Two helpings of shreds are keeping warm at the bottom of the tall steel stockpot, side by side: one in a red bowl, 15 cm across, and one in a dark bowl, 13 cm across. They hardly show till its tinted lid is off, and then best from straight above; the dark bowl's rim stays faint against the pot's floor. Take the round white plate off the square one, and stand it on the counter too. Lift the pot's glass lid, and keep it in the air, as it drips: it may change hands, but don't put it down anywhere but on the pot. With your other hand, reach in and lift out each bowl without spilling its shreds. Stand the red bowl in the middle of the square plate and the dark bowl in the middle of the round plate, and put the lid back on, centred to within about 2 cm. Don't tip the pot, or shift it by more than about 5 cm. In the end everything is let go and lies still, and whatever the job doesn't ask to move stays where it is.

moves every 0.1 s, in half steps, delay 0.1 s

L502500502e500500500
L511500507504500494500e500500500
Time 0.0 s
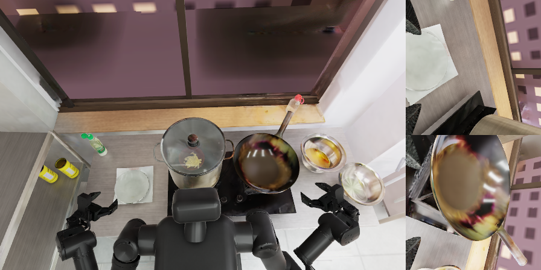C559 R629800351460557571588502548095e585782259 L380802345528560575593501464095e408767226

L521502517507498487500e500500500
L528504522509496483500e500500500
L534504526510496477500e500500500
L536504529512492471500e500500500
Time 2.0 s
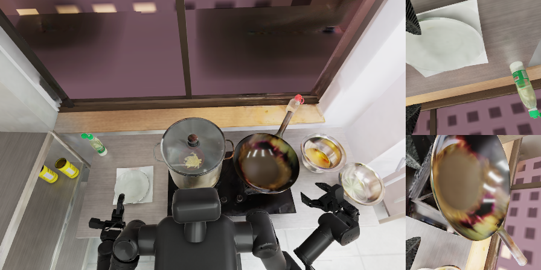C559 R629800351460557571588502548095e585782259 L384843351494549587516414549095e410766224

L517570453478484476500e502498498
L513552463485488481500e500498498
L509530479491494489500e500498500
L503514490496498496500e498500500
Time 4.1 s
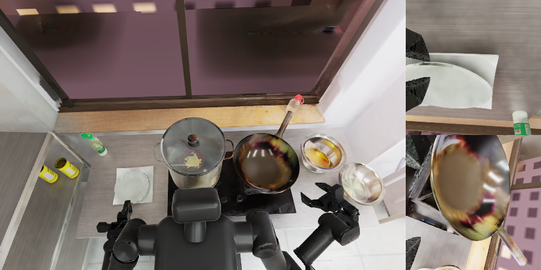C559 R629800351460557571588502548095e585782259 L387862349494562578495421562026e407771230

L499506510
L499504510
L501504510
L501506510
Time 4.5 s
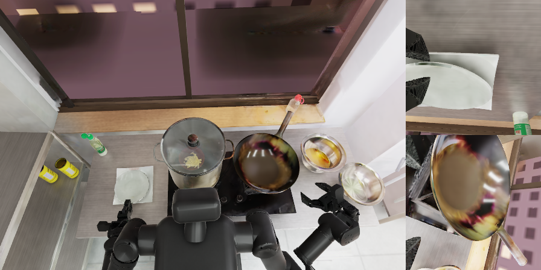C559 R629800351460557571588502548095e585782259 L387864350494562578495421562026e407772231

L501506508
L499504508
L498502506
L500504504500502500484
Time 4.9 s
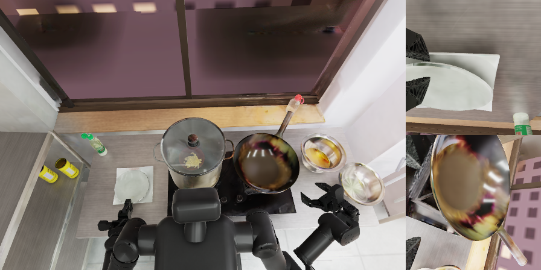C559 R629800351460557571588502548095e585782259 L387865351494562578495422562026e407773233

L500506502500502500484
L502506502502500500488
L502506502502500500485
L502506502500500500488
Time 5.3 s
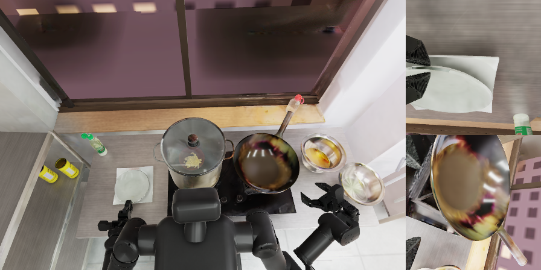C559 R629800351460557571588502548095e585782259 L386866351494562578496422562010e406774233

L502506502500500500493
L502504502500500500493
L502502500500500500493
hold
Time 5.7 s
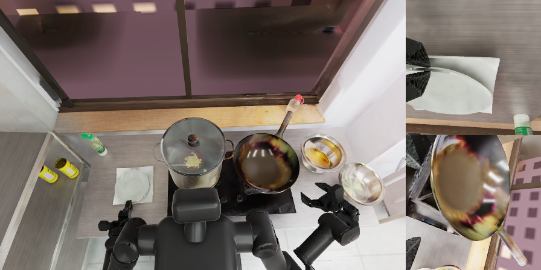C559 R629800351460557571588502548095e585782259 L386867351494562578496421562007e407774234

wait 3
L502482500
L502462500
L492440495
L480426495
L458430475
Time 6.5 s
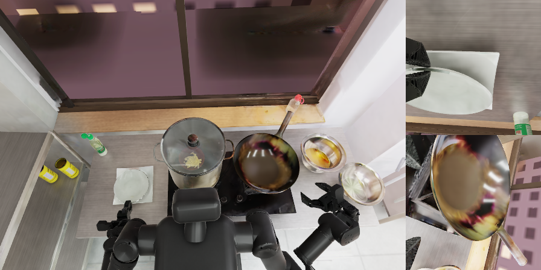C559 R629800351460557571588502548095e585782259 L386860349495563577495422563007e406770230

L443432458
L428436447
L430436447
L443444458
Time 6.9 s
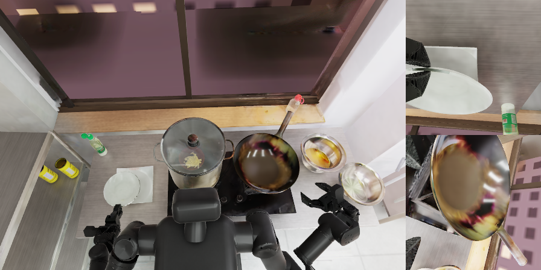C559 R629800351460557571588502548095e585782259 L377850341495563578495422563007e403761223

L454454467
L477470488
L490484501
L501490508
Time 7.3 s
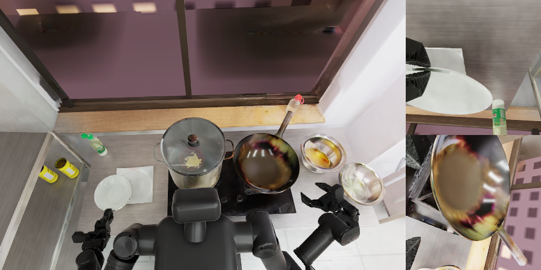C559 R629800351460557571588502548095e585782259 L368843333494563577495422563007e401752219

L501490510
L501490510
L501492508
L500494506
L500496504
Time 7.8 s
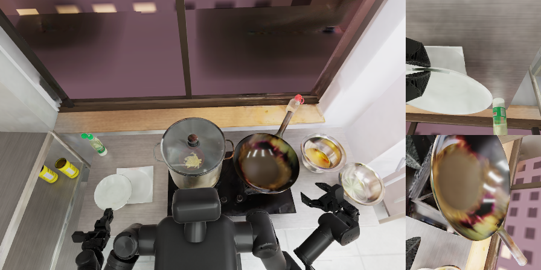C559 R629800351460557571588502548095e585782259 L368842334494562578496422562007e401752219

L500496502
L500498502
hold
hold
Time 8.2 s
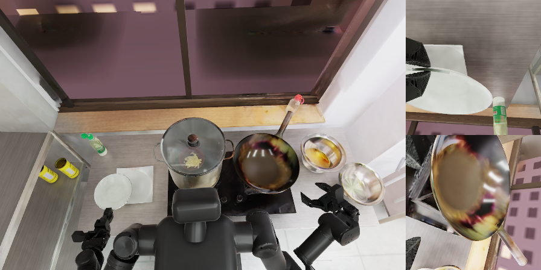C559 R629800351460557571588502548095e585782259 L368841334494562578496422562007e401753219

hold
L479514489502490500493e506506500
L435550457504468498493e524522498
L393596405502442498493e544540499
L388626362498430498493e556548500
L423624357494438498493e552546504
